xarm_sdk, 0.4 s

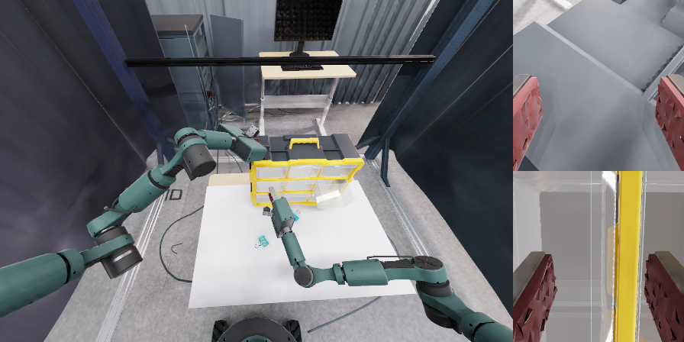R 608 -58 192, 97 26 0, 0 1 100, 32. L 716 -17 341, 56 -61 -57, -74 -68 0, 42. Base. Camera 261 -2 754, 63 0 -78, 0 -100 0
right.set_servo_cartesian([608.5, -58.3, 192.5, 90.0, 0.5, 105.1])
right.set_gripper_position(313)
left.set_servo_cartesian([716.0, -17.5, 341.3, -179.9, -55.4, -47.4])
left.set_gripper_position(415)
base.move(0.0, 0.0, 0.0)

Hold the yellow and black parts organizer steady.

right.set_servo_cartesian([615.5, -59.2, 192.8, 90.0, 0.5, 105.2])
right.set_gripper_position(293)
left.set_servo_cartesian([716.3, -17.6, 335.1, -180.0, -55.5, -47.3])
left.set_gripper_position(405)
base.move(0.0, 0.1, 0.0)
